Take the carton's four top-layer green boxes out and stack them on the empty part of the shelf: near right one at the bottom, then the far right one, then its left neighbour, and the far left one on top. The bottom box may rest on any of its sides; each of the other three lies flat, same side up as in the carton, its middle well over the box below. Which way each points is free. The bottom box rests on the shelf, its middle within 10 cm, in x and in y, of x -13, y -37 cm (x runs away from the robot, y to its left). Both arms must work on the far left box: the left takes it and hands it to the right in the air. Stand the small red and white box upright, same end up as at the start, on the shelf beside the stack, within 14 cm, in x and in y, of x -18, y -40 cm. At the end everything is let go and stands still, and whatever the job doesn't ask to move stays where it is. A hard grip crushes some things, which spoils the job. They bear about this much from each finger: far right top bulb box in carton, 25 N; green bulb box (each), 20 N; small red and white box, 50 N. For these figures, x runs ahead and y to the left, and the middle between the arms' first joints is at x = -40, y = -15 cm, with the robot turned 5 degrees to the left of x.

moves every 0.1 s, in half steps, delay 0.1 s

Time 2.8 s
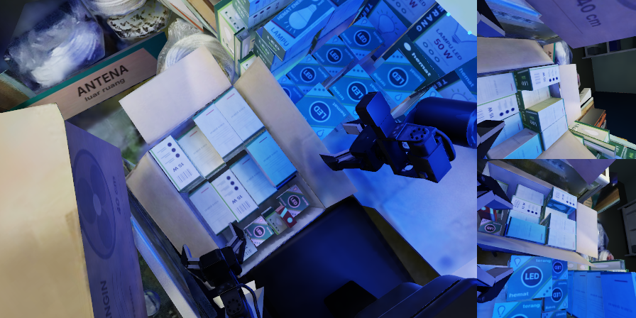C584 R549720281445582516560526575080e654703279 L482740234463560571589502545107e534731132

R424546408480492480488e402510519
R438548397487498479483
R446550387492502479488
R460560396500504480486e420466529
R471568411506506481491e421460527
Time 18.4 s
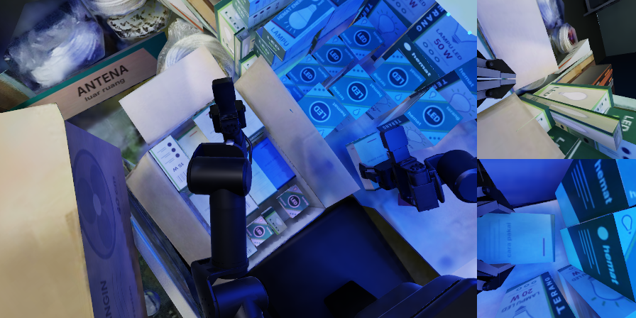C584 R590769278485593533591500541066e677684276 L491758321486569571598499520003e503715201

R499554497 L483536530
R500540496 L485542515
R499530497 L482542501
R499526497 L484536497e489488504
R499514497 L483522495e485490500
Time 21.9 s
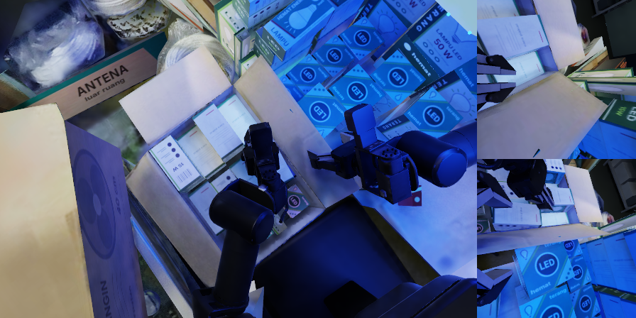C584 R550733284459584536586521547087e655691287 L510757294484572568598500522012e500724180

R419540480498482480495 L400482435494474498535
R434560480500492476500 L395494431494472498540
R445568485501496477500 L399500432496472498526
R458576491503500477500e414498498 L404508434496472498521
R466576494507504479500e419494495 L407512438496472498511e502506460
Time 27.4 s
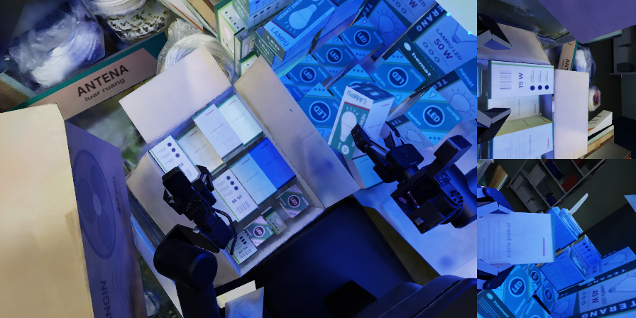C584 R568710292451534580582551528065e669690280 L466756264461577551579500561083e495724159

R540530478499500471500
R541538476496500470500
R542542474494498469500
R547556472485494463500
R550568469478492456500
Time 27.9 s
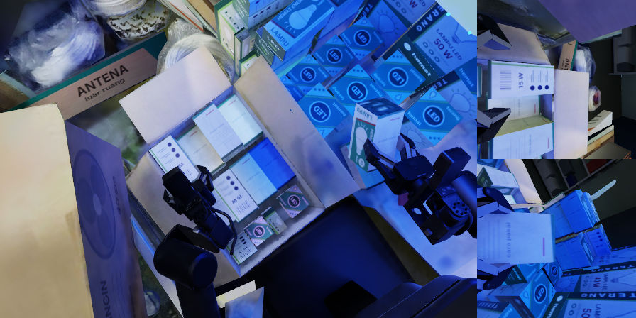C584 R578720286462549578592526529065e679691271 L466756264461577551579500561083e495724159

R540564478474490460500e523472492
R529558484470490469500e514468504
R518550493470490478500
R513546499471490481505
R509542504473490482500
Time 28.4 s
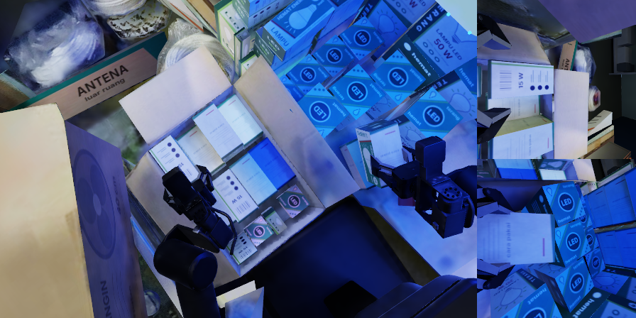C584 R587738279474579555594506535064e683683271 L466756264461577551579500561083e495724159

R508540506473490482500
R508546508477492483500
R505550509480494485500
R501562503487496490500
R498568506493498495500
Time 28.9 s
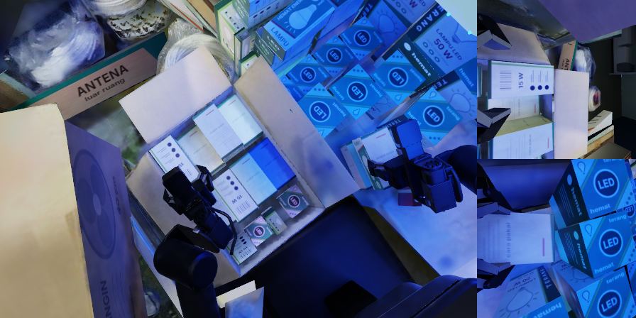C584 R590752279485593534591500541063e681682273 L466756264461577551579500561083e495724159

R502562496
R499546497
R499534497
R499528497
R499514497
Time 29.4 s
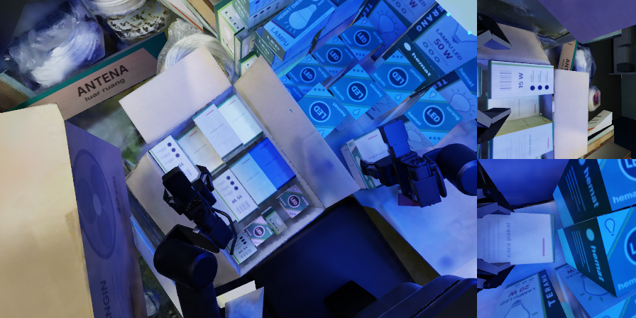C584 R590763280486594531591499542063e680688272 L466756264461577551579500561083e495724159

R499506497
R499502497
R499502497
R499502497
R499502497
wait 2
R499500497499500502530
R499500497499500502530
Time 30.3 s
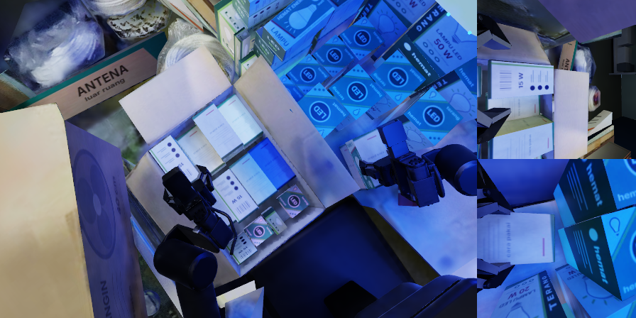C584 R590765279486594531591500542067e679689272 L466756264461577551579500561083e495724159

R503482499500500500522
R503464497502500501506
R501436498
R500416496
R475414517505500509500
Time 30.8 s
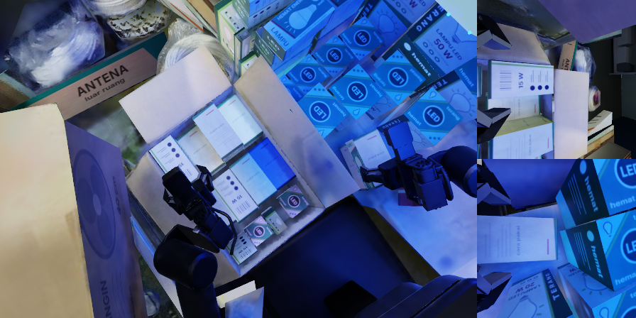C584 R590757277486594530591500542093e680685273 L466756264461577551579500561083e495724159

R454424535507500514500
R428432551509498519500
R403434558509496524500
R386442557508498523500
R378448550506496520500
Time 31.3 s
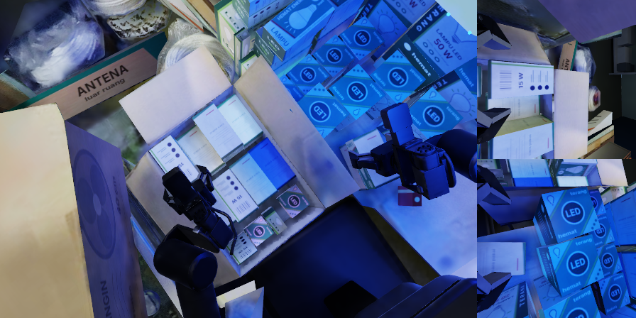C584 R574740286473590534589510544093e673687277 L466756264461577551579500561083e495724159

R370460533504494517500
R368470523501492513500
R365480514500490509500e379524537
R367486510501490507500e378506534
R371500505507490505495
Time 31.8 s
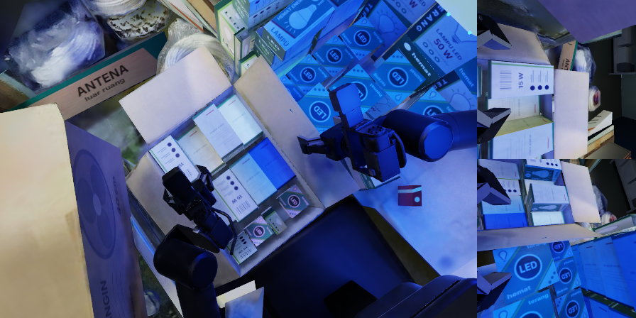C584 R541733293461586533584519550093e646701284 L466756264461577551579500561083e495724159

R377512503509492504495
R388532497512494503500
R396544499518496503500
R411558494521496502500e426510485
R420564494523496501500e433510480
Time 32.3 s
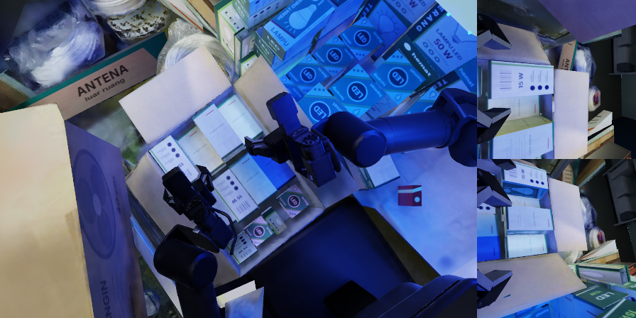C584 R512740293456580541581515557089e620704284 L466756264461577551579500561083e495724159

R430570496526496500500
R435574494525496502500
R448568495522498501500
R456560492518498499500
R467540495513498501500
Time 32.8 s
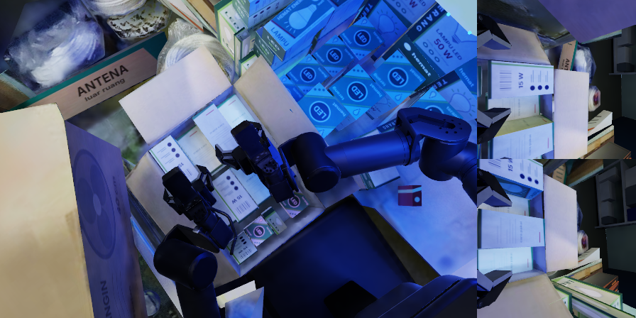C584 R495756293453568557579503562089e606708277 L466756264461577551579500561083e495724159

R479528498508498501500
R490514502
R496504498
hold
hold
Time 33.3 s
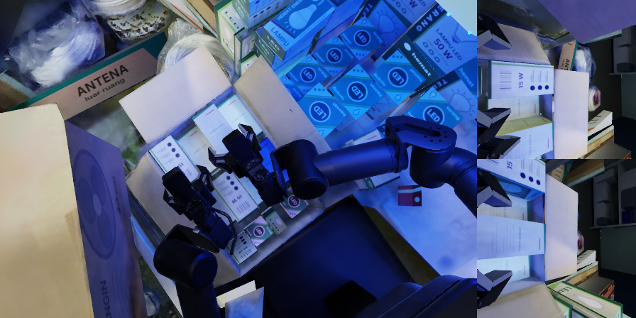C584 R491761292452564560578500563089e601710273 L466756264461577551579500561083e495724159

R496508505
R489516510500502500500
R487530516
R480538520500504500500
R488546519
R492546509
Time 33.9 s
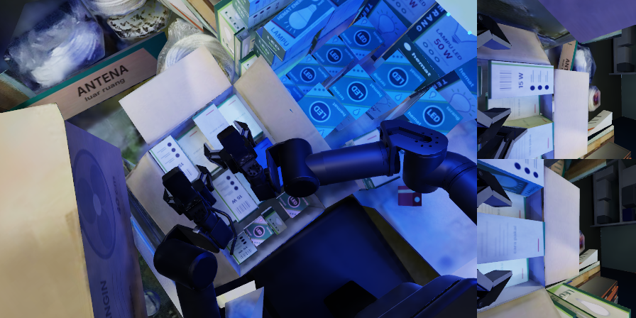C584 R488768296453564561579500561089e597710270 L466756264461577551579500561083e495724159

R498538506500502500495
R499528502500502500495
R501516498500500500490
R501506498500500500490
R500500500500500500490
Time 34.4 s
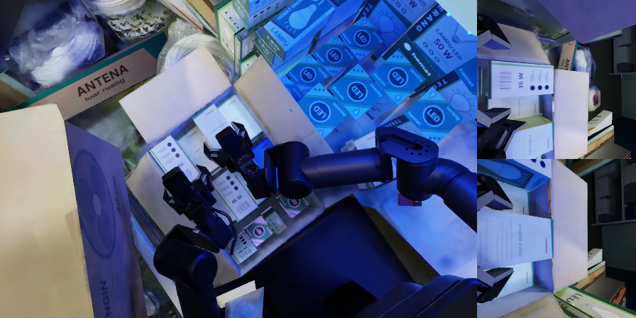C584 R487775297454564561580500560081e594712266 L466756264461577551579500561083e495724159

R499500502500500500490
R499500502500500500490
R500500500500500500491
R500500500500500500494
R499498502500500500495
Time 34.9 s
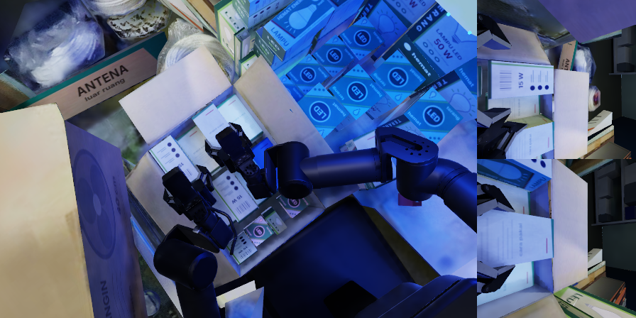C584 R487775297454564561580500560070e594712267 L466756264461577551579500561083e495724159

R499498502500500500495
R501482498500500500505
R503466497
R508432497500502504500
R513410495500502509500
R531398485505506524500 L495512507
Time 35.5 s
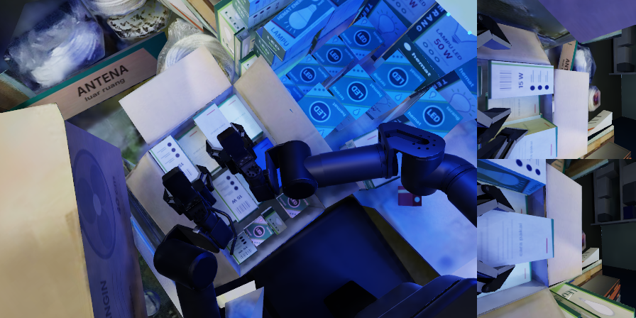C584 R489766295454564561580501560069e598711270 L466756264461577551579500561083e495724160

R548396479506512535500 L492526514
R571406472504516541500 L487544525
R582402472505518544500 L486554533
R594410480505518539500 L491558525
R600416486503516534500 L497556518
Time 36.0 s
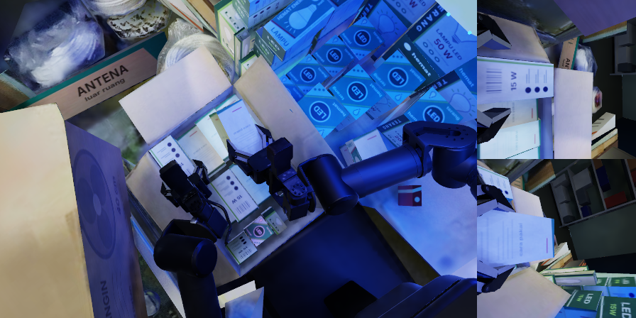C584 R504739291445541572583525550069e617715273 L462766269460576551579500562083e495724162

R606422496502514531500e598522481 L500546509500502500495
R608424501501514529500e601520474 L503532503500502500495
R617436507499516522500 L502516501500500500490
R620440510502514516500 L503508499498500499490
R625458513503514503500 L502502501500500500490
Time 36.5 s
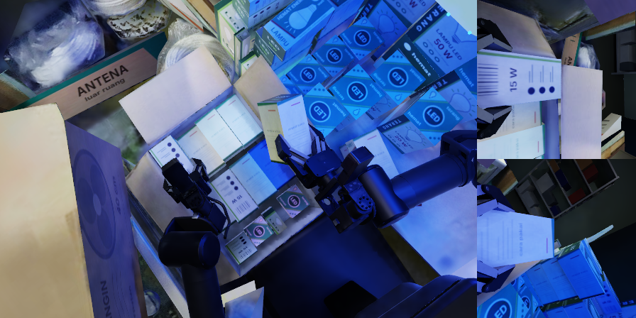C584 R532719290446525580580544540069e641717271 L462774271460576551579500561075e496725163

R631472515503514493500e612474477 L501500503500500500491
R632500513502512475500e615466471 L503498503500500500494
R634528512500514461500 L504500502500500500495
R628542497494506454500
R621550478486496452500
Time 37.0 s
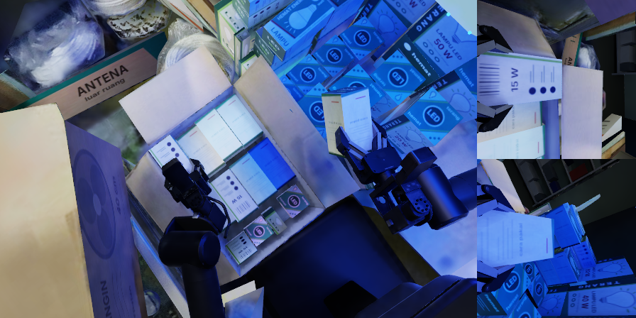C584 R565718293461533586591527531069e668706269 L462774271460576551579500562067e496725163

R607550455480488456500
R591548441475484463500e567398496 L502500501501500498507
R567554442477484473500e546424494
R550558450482486477500
R529564469489492486500
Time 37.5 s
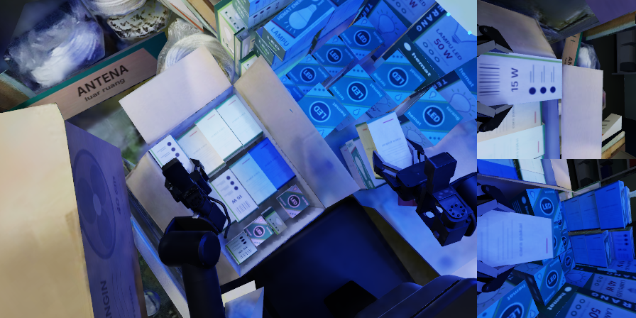C584 R588732282467560573592502539069e685685267 L462774271460577551579500562067e496725163

R513566486493496495500
R507556494
R503540497
R501530498
R501526498
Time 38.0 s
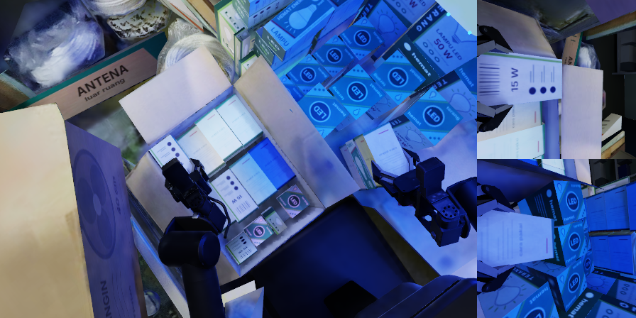C584 R590745279468564570591500542069e686686265 L462774271461577551579500562067e496725163

R501514498
R501504498
hold
hold
R500500500500500500525 L503482499499500502505
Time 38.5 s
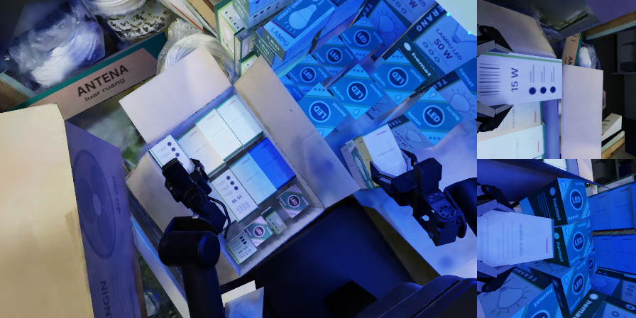C584 R590748279468564570591500542069e686687264 L462774271461577551579500562067e496725163

R500500500500500500525 L503466499
R502486494500500500511 L506434502502502501500
R505474489 L507410503502504501500
R506458485502500501504 L515412515505516504500
R506448481502498501505 L524428526506526507500
